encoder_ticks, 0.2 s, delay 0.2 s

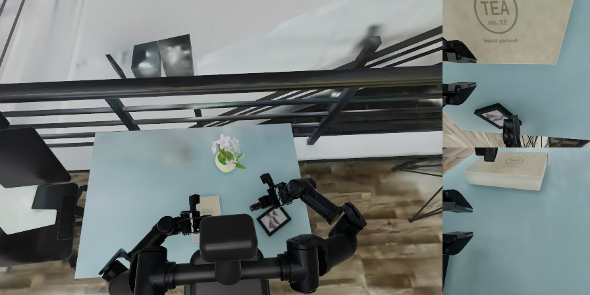R joints -20 -54 49 -95 -98 64 -5, 252 -166 65, -17 60 -78, 20 -76 -62, 29. L joints 11 40 -33 -115 106 45 36, 194 28 83, 5 -67 -74, 3 -74 67, 29. Camera 56 7 1416, 37 -2 -93, -7 -100 -1
1815,1439,2610,964,935,2782,1990,29,2171,2503,1677,736,3254,2560,2453,29

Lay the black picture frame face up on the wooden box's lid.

1779,1403,2633,980,1060,2813,2146,30,2187,2432,1632,732,3209,2525,2484,30
